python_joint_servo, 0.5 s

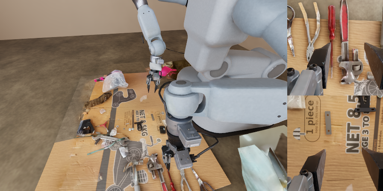R joints 34 67 -123 122 73 -19 24, 270 -57 202, 16 29 -94, 99 0 17, 45. L joints 74 -20 -25 -110 -142 -24 -86, 314 477 270, 0 25 -97, 100 0 1, 39. Camera 457 643 796, -14 -74 -66, -98 18 0
right.servo_j([0.588, 1.166, -2.143, 2.130, 1.278, -0.333, 0.421])
right.gripper.move(0.045)
left.servo_j([1.291, -0.354, -0.430, -1.924, -2.484, -0.411, -1.499])
left.gripper.move(0.039)

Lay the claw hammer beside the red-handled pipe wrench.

right.gripper.move(0.046)
left.servo_j([1.296, -0.302, -0.405, -1.942, -2.521, -0.442, -1.470])
left.gripper.move(0.040)
